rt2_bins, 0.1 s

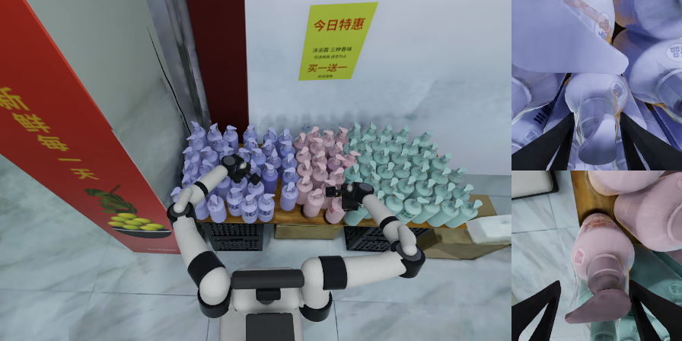R 395 -390 191, 1 -1 -100, 99 -15 1, 72. L 539 99 190, 4 8 -100, -80 60 1, 48. Camera -126 30 1308, 53 -1 -85, -2 -100 0

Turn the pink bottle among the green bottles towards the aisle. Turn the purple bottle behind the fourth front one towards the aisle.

0 132 129 130 132 125 94 68 128 128 128 128 128 128 118
